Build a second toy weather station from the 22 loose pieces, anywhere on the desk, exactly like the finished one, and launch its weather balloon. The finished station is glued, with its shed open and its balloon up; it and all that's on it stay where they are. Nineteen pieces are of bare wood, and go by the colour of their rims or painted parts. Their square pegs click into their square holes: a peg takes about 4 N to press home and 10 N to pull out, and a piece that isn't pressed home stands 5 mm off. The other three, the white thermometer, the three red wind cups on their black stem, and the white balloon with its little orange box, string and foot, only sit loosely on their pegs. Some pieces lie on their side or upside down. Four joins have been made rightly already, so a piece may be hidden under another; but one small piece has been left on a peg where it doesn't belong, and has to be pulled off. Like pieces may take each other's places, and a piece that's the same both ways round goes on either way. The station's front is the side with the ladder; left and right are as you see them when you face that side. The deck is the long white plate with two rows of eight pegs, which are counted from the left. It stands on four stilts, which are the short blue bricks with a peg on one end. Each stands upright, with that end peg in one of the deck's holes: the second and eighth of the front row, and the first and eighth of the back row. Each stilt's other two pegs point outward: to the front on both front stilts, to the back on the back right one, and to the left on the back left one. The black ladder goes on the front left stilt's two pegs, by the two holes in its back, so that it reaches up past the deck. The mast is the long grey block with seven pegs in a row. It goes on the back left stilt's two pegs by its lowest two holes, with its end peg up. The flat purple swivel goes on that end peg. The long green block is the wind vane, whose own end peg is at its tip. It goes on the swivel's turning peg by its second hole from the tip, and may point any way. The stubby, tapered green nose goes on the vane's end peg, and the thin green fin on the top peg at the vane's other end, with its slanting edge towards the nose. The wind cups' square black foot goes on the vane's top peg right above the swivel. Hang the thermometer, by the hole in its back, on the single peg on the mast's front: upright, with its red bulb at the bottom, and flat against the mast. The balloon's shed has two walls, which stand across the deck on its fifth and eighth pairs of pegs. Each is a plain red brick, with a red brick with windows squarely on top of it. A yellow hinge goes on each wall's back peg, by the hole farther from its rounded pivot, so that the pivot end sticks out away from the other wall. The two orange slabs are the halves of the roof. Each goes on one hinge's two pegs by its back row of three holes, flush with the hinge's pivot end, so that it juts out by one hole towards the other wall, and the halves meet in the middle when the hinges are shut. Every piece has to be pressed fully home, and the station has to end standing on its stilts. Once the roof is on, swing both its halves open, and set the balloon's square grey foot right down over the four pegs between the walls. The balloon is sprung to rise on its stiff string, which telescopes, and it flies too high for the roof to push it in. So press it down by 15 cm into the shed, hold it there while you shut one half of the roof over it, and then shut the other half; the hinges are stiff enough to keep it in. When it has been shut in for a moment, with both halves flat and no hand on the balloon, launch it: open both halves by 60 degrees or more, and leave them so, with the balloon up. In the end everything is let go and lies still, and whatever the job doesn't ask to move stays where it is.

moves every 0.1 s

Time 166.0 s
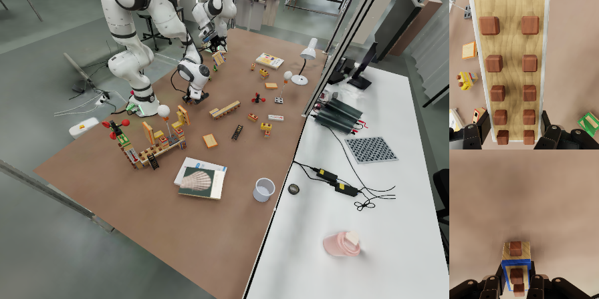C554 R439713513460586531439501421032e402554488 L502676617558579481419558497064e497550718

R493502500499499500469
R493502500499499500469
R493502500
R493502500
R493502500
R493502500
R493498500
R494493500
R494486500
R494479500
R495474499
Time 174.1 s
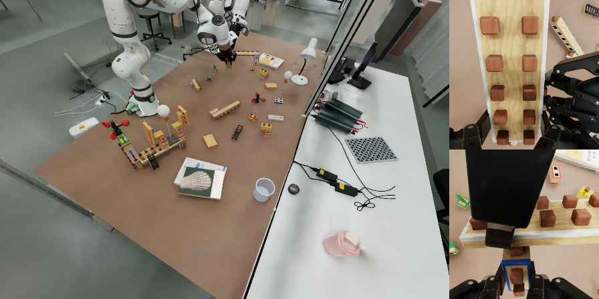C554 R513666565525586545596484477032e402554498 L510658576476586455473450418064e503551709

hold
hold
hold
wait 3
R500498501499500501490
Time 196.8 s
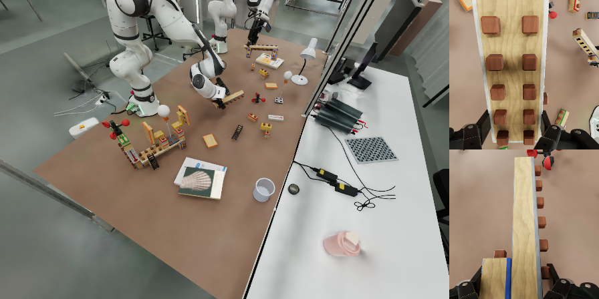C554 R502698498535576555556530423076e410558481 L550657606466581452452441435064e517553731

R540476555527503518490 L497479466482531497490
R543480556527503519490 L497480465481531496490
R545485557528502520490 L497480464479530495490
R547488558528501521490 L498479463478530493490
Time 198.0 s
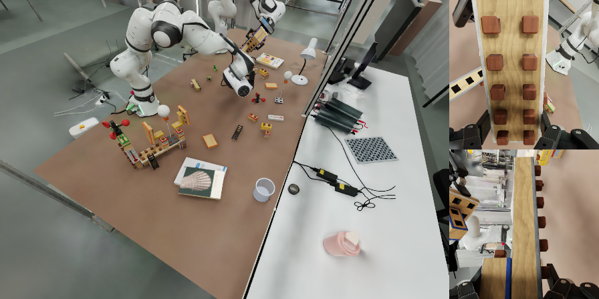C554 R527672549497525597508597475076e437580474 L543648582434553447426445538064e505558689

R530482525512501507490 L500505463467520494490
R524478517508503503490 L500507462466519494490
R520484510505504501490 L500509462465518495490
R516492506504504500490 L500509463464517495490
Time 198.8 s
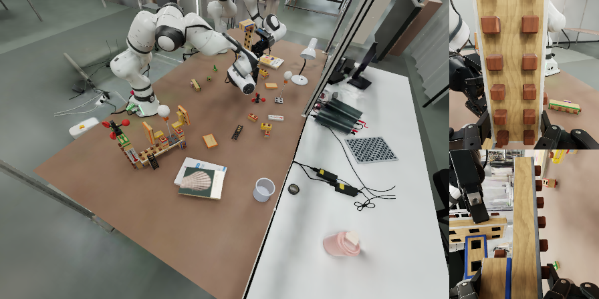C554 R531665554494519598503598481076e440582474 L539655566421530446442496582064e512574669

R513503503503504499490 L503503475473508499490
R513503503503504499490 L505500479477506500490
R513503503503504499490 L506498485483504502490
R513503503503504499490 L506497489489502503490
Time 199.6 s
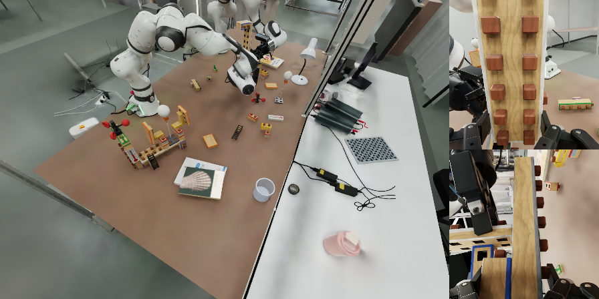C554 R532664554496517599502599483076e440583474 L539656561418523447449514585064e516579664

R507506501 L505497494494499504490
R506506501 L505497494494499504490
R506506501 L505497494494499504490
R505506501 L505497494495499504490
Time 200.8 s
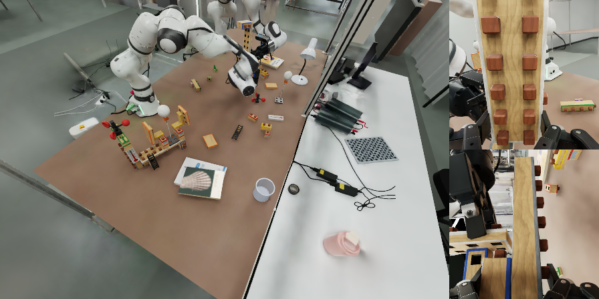C554 R534666555497516599502599484076e441584474 L539656560418520446448515584064e517580664

L504498497496500503490
L504499497497500502490
L503499497
L502498497
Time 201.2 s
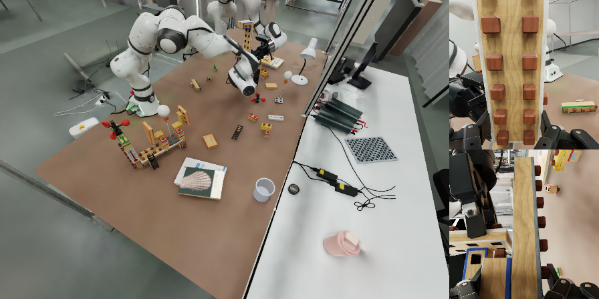C554 R534666555497516599503599484076e441584474 L540656560418519446448516584064e517581664

L502498497
L502498498
L502500499
L502500499
L502500499
L501499499
L501499498
L501499498
L502499499
L502499499
L502500499
L502500499
R500499501
R500497502
R501496503501500499490
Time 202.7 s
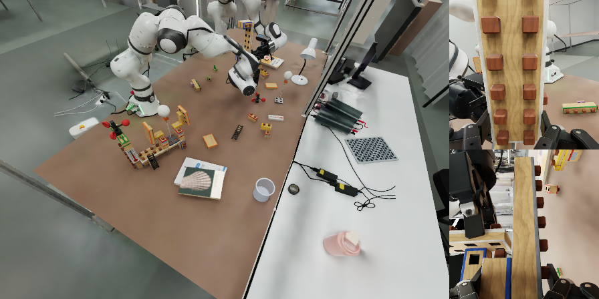C554 R534666555497516599503599484076e441584474 L540656560418518445448516584064e518581663

R502495504
R502493504
R502493505501500499490
R502493504
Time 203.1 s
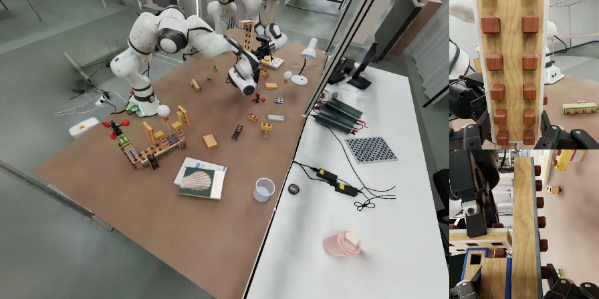C554 R534665556497516599504599485076e441584474 L540656560418517445448517584064e518582663

R502494503
R501495502
R501495501
R501495501
R501495501
R501495501
R501495501
R501496501
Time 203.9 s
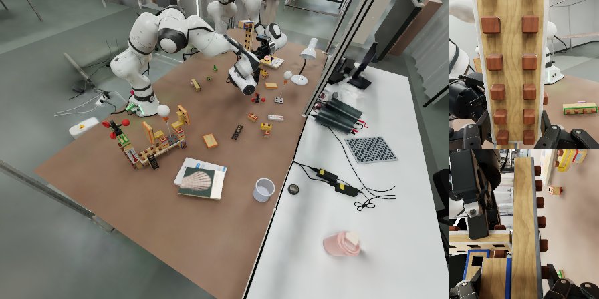C554 R535664556497515599504599485076e441584474 L540656560418517445448517584064e518582663

R500497501
R500498500
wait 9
R500499499500499502490
R501500500
R502500500
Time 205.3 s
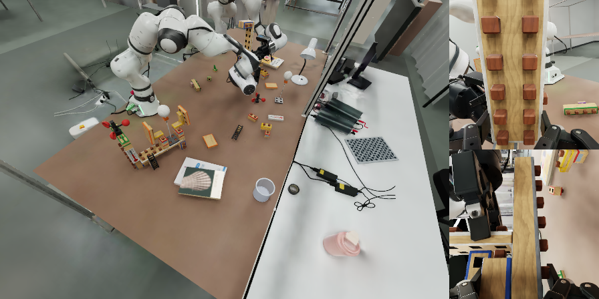C554 R535664556497515599504599485076e441584474 L540656560418517445448517583064e518582663

R502500501
R503500501
R503500501
R504500502
R504500502
R505500502
R505500502
R505501502
R504501502
R504500502
R504500502
R505500502
R505500502
R505500502
R505500502
R505500501
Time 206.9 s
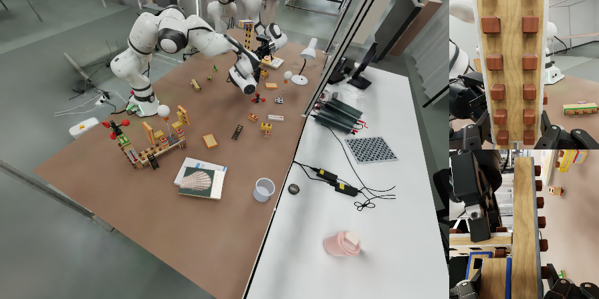C554 R536664556497515599503599485076e442585474 L540655560418517445448517583064e518582663

R505501501
R504501501
R502502501
R501502502 L498501501
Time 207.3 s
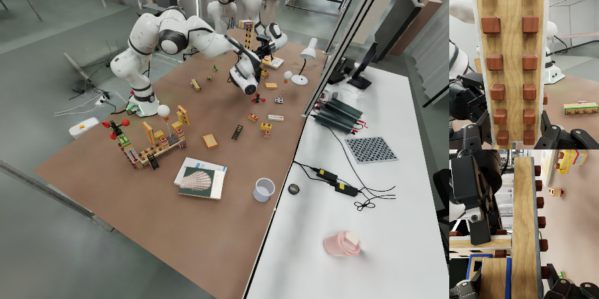C554 R537664556497515599503599485076e442586474 L541655559418517445447517583064e518582663

R500502502 L498500501
R500502502 L498500501
R500502503 L498500501
R499502503 L498500501
R499501503 L498500501
R499501503 L498500501
R500500503 L498500501
R500500503 L498500501
R501500503 L498500501
R502501503 L498500501
R502501503 L498500501
R502501502
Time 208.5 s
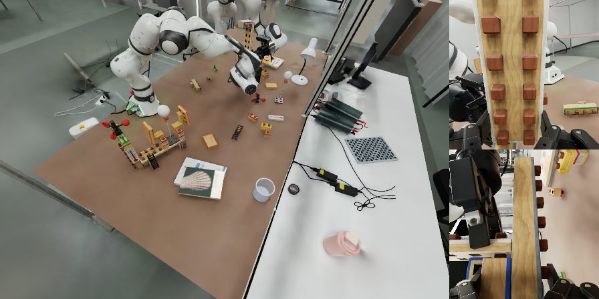C554 R537664557497515599503599485076e443586474 L540655559418517445448517583064e518582663

R501501502
R501500501
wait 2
R503500502
R505501503 L500500500
R506500503 L498500498
R507500503500500499490 L494500496
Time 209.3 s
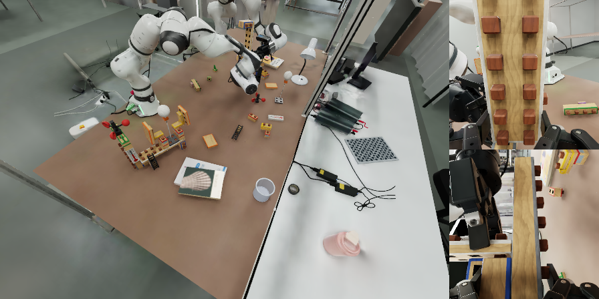C554 R537664557497515599503599485076e443586475 L540655560418517445447517583064e518582663

R507500503 L494500496
R507499503 L492500495500501500490
R508499503500501500490 L490500494
R508499504501500501490 L488500493499502501490
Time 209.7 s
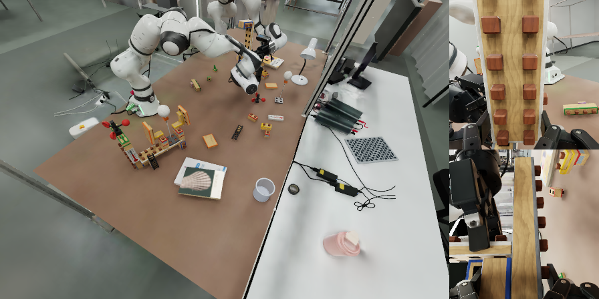C554 R538664558496515599503599485076e443587475 L540655560418517445447517583064e518581663

R509498504503499502490 L487500493
R509498504504499501490 L488500493
R509498503504499500490 L489500493
R509498503501500497490 L489499493
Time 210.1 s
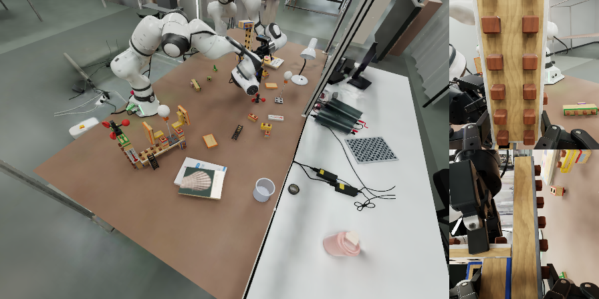C554 R538664558495514599503599487076e444588474 L540656559418517445447515583064e518581663

R509498502497502494490 L488499494
R508498502497503495490 L488498494498502500490
R508498502496504496490 L488498494498502500490
R507497503498503498490 L487498494498502500490
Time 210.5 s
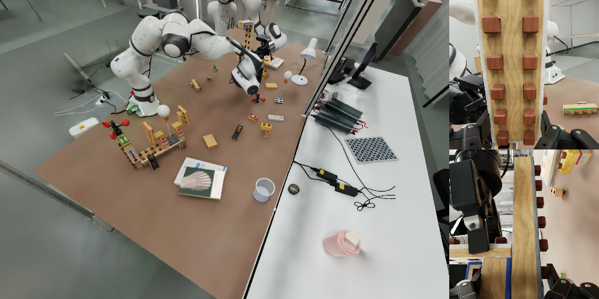C554 R539664558495514599504599486076e444589474 L540656560418517445447515583064e518581663

R507497503499502500490 L487498494498502500490
R506497503 L487499494498502500490
R506497503 L487499494498502500490
R506497503 L487499494498502500490
R506497503 L487499494498502500490
R506497503 L487499494498502500490
R506497503 L487499494498502500490
R506497503 L487499494498502500490
R506497503 L487499494498502500490
R506497503 L487499494498502500490
R506497503 L487499494498502500490
R506497503 L487499494498502500490
R506497503 L487499494498502500490
R506497503 L487499494498502500490
R505498502 L491499496
R503499502500501500490 L494499497499501500490
R502499501 L496500498
R501499500 L499500499
R500500500 L502500501500500500490
R498500499 L504500502
R498500499500500500490 L505500503
R498500499 L505500503
R498500499 L505500503
R498500499 L505500503
R498500499 L505500503
R498500499 L505500503
R498500499 L505500503
R498500498 L505500502
R498500498 L505500502
R498500498 L504501502
R498500498 L504501502
R498500498 L504501502
R498500498 L504501502
R498500498 L504501502
R498500498 L504501502
R498500498 L504501502
R499500499 L502500501
R500500500 L500500500
R500500500500500500514
R500500500500500500510
R500500500500500500510
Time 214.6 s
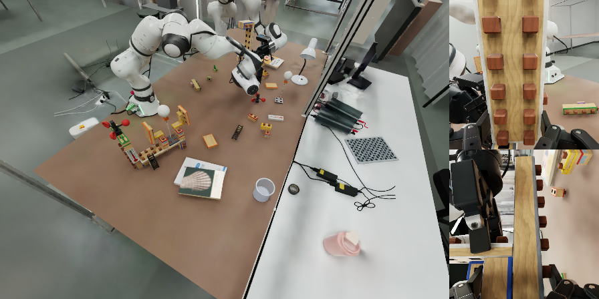C554 R538664558495514599504599487084e444589474 L541656560418518445447515583064e518581663

hold
R501502500 L498496494
R501502501 L496496493
R501502501 L495496493
R501502501 L495496493
R501502501 L495496493
R501502501 L495496493
R501502501 L495496493
R501500491 L496496493
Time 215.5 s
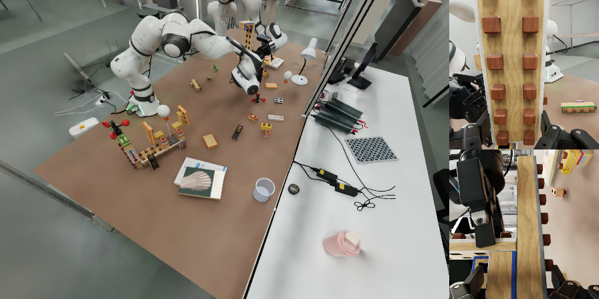C554 R539664558495514599504599487086e444589474 L541657561418518445447514583064e518581663

R502499481 L496496494
R501496470498500500500 L498496494
R499493463497500500500 L500496494
R494487455488499500500 L500496495
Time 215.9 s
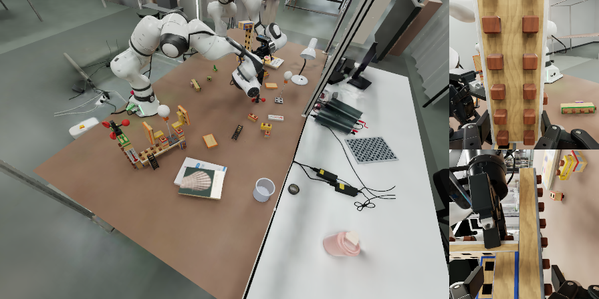C554 R540663550497514599505599486086e443587473 L540657561418518445447514584064e518581663

R488482451480498500500 L501496495
R483474448471498500500 L501496495
R478469448465499500500 L501496495
R474468447462499499500 L501496495
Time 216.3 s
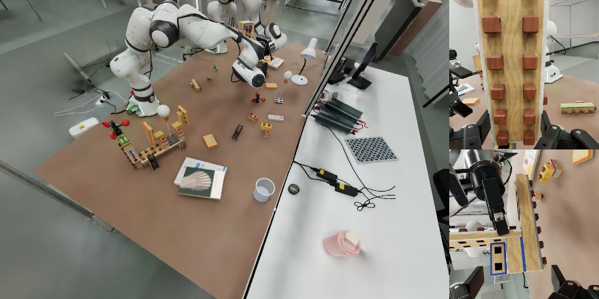C554 R539654534496538592506592462086e435577473 L540657561418518445447514584064e518581663

R473471446460500499500 L501496495
R474475447461501499500 L496494499504498501490
R477478448462501499500 L491493504510497503490
R480483452466501499500 L483491511519495505490
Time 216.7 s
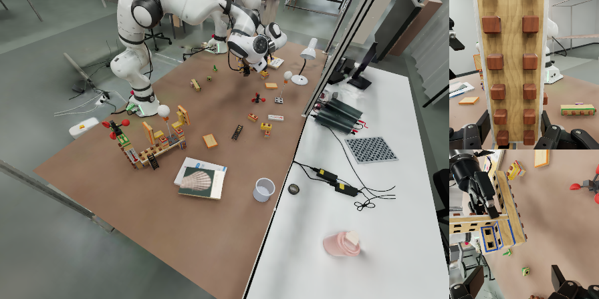C554 R533643518496570572508572431086e421564479 L540656560418519445446510584064e517580664

R483487456470501499500 L476490520527494506490
R487492464475501499500 L469489529532492506490
R490496469479501499500 L466486535535490507490
R493501479485501500500 L464485539535488508490
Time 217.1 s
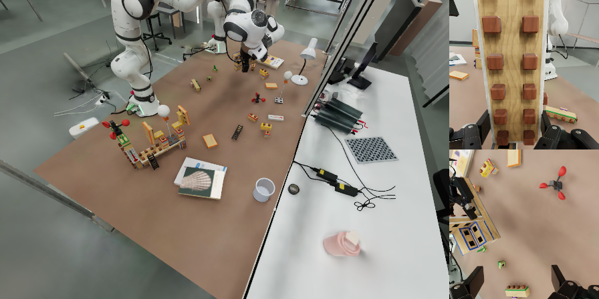C554 R529637508498584554509554416086e414560482 L532654564421531448440480578064e510572670

R496505487491501500500 L464485541535487508490
R497508492494501500500 L464486541534486508490
R498510493495500500500 L465487541534485508490
R498509494495500500500 L465486540533484508490
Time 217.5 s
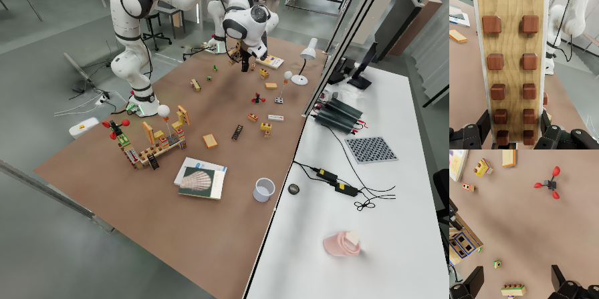C554 R529637507498586552508552415086e413559483 L523651572426545451433451556064e504560685

R499508494495500500500 L465486539533483508490
R499507495496500500500 L467488535531482507490
R499507495496500500500 L469489530530481507490
R499507495496500500500 L474495521529481507490
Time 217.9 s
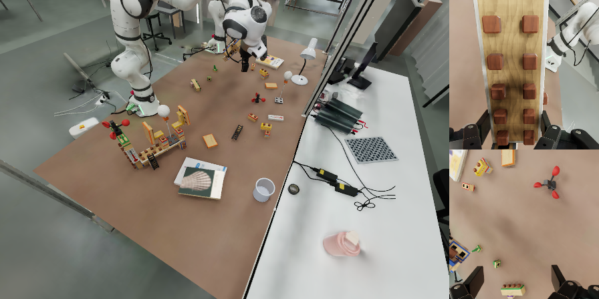C554 R529637506498586551508551415086e413559483 L514649580432557455429432521064e504554701

R499507495496500500500 L478501513529480506490
R499507495496500500500 L483509503528479505490
R499506496496500500500 L487515495528479503490
R499504497 L490521487528478501490
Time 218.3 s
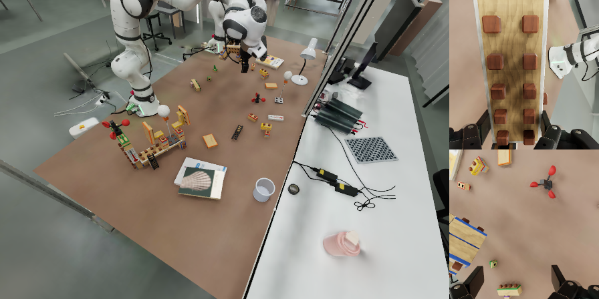C554 R529639505498587549509549413086e413559483 L508651580436565459435426483064e504552705

R499502499 L494526481528477500490
L499531474529476499490
L502534468529476497490
L504536465528476496490e473519449
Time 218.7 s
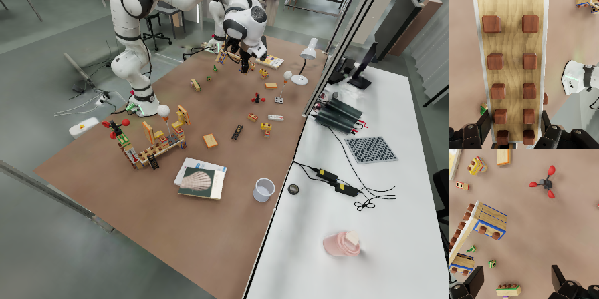C554 R529639505498587548509548413086e414559483 L505659576443573464448433447064e499554698

L504537463527475495490e474522448
L505537463526474495490
L508536464526473495490
L510536464525472494490
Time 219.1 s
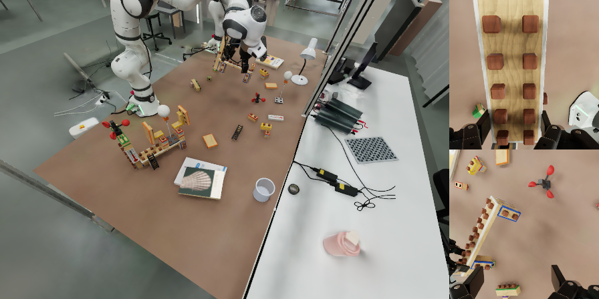C554 R529639505498588548509548413086e413559483 L502668567452583471467452419064e492560685

L510535464524472493490
L508536465523472493490
L505536465523471493490
L504536466522471492490
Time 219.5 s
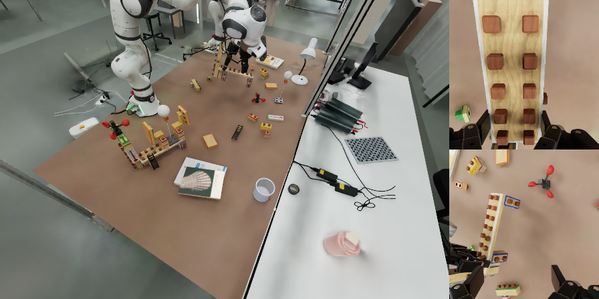C554 R528639505498588548509548413086e413559483 L502678558462590477495473404064e485569673

L504536467521471491490
L505534468520472491490e483545461
L506533470519472490490e486546463
L507533474516476491490
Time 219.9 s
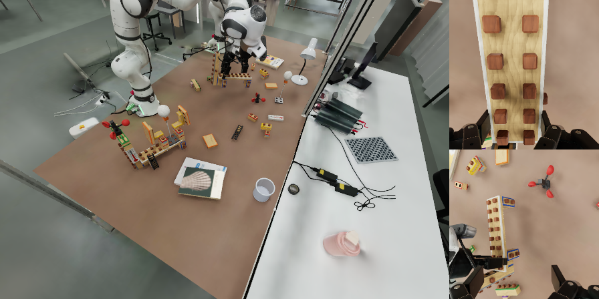C554 R528639505498588548509548413086e413559483 L500687550473595484525491404064e480580664

L508534477513479492490
L510536484510487493490
L513538490507493494490
L513530495505498496490
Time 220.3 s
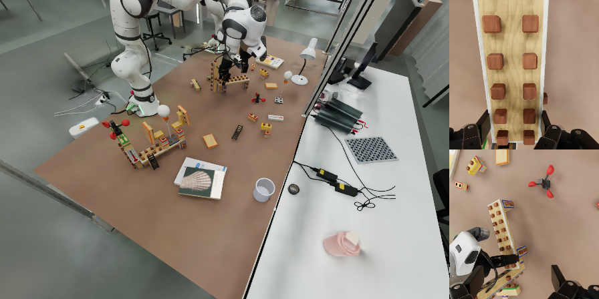C554 R528639505498588548509548413086e413559483 L500697545479597489539498408064e477588658

L512521496503499497490
L511512496502500498490
L509507496
L507505496
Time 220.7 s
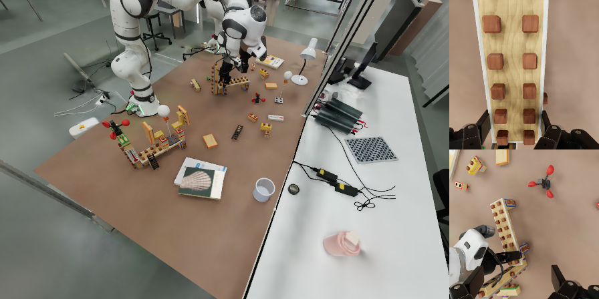C554 R528639505498588548509548413086e413559483 L501700545479597490539499408064e477591656

L507505496
L507505497
L507505497
L507505497
L507505497
L507505497
L507505497
L506504498
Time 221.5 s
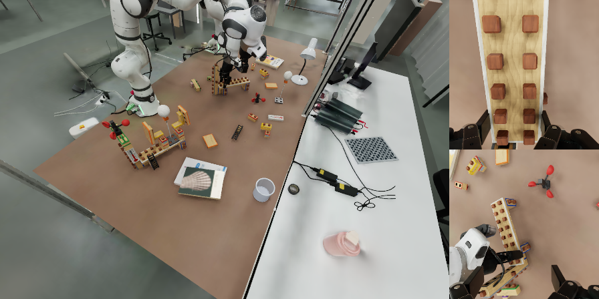C554 R528639505498588548509548413086e413559483 L502701544480597489540498408064e478592656

L504503500
L503502502
L502502503
L502501503
L502502503
L502501503
L502501503
L502501503
L502501503
L502502503
L502501503
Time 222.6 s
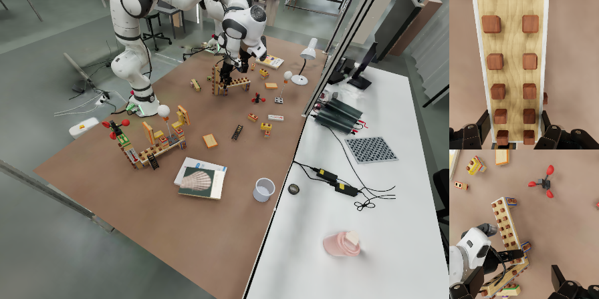C554 R528639505498588548509548413086e413559483 L502701544480597490540498408064e478592655

L501501502
L501501502
R501508491500497497470 L501500501
R501517482500493494470 L500500500500500500490
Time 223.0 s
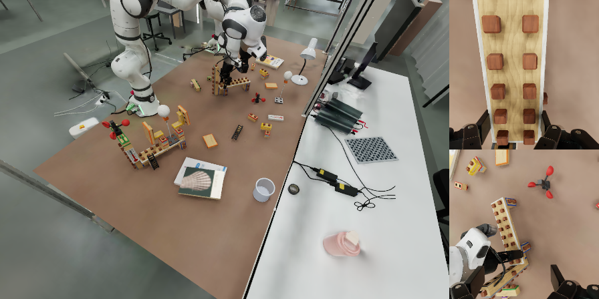C554 R529639504499588548510547413077e413559483 L502701544480597490540499408064e478592655

R500517483500493494471 L500500500500500500514
R498513487501495497486 L500500500500500500513
R498507494501497498500 L500500500500500500513
R500503498 L500500500500500500508
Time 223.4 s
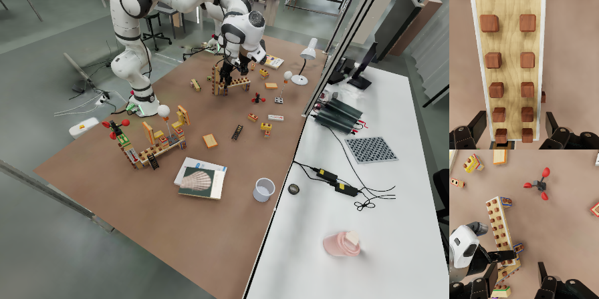C554 R529643501499588547514547413055e413559483 L502700543480597489540498408077e478592655

L500502502
L500503503
L499503503
L500503503
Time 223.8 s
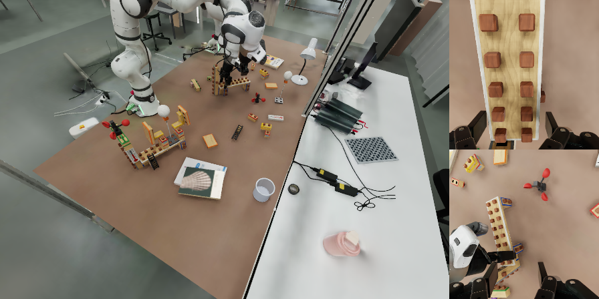C554 R529643501500588547515547413055e413559483 L502700543480597489540498408077e478592655

L500502503
L501502503
L501502503
R500514486501494495500 L503492504
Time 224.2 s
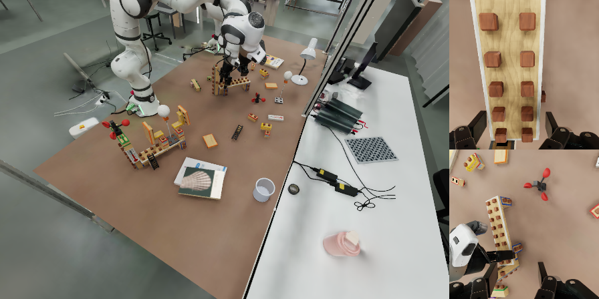C554 R529644500500588547517547413055e413559482 L502701543480597490540498408077e478592655

R500528471501488490500 L505482505
R499544456500483486500 L510473507500500501500
R499553447500480484500 L514465509499500503500
R499556445500478483500 L528466516498500507508
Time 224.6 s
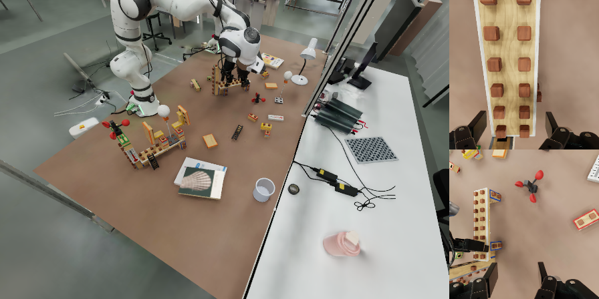C554 R528656486504588547540541418055e414560478 L505696544480597489540498408077e480590656

R499556446500478482500 L540472524496500511508
R500554447499478482500 L554482533495501515508
R501553448499478482500 L559489537493501519500
R501552448498478482500 L552492534492500520500
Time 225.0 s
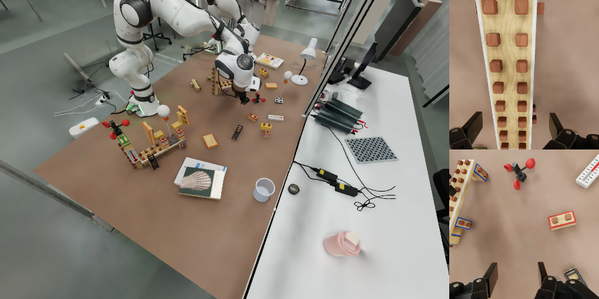C554 R527674468510588546566529431055e419564471 L524691552470595487541501409085e490586657

R502552448498477481500 L543493529491500519500
R503552448497478482500 L524498519492500516500e533488508
R503551449497479482500 L509502511492500513500e524493506
R505546455498481484500 L495501503493501509500
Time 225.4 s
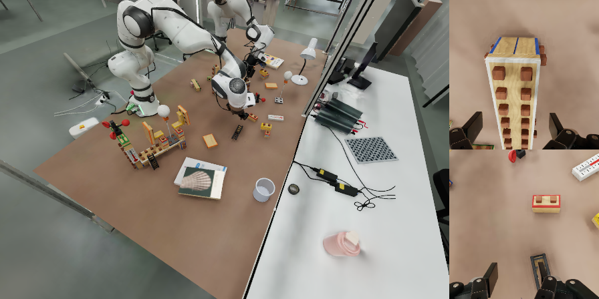C554 R526691451515588546585512448055e423570463 L537693559458589483541503409085e501584658

R507540461498483485500 L489499500494501506500
R511533475499487489500 L487495498495501504500
R513528487500491492500 L488494498496500503500
R514517497500495495500 L490494499496500503500
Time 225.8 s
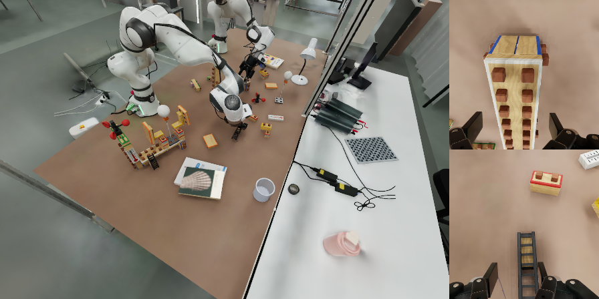C554 R526702442518587546592502460055e426576456 L536694559456588483541503409085e502584658

R513508501501498497500 L491493499496500503500
R510501502 L492493499496500503500
R508497501 L492493499496500503500
R507497501 L492493499496500503500
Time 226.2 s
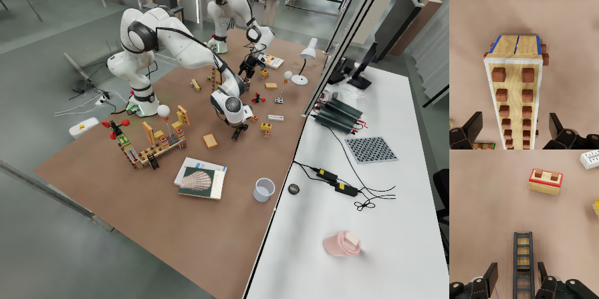C554 R527704442519587546592500462055e427578455 L536694559456588483541503409085e502584658

R506497501 L492493499496500503500
R506498501 L492493499496500503500
R506498501 L493494500496500502500
R506498501 L495496502497500501500
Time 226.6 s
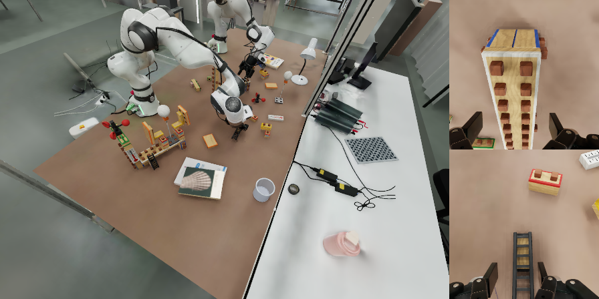C554 R527704442519587546592500462055e427578455 L535692558454587481541501409085e502584658

R505498501 L497498503
R505498501 L498500502
R505498502
R504499502
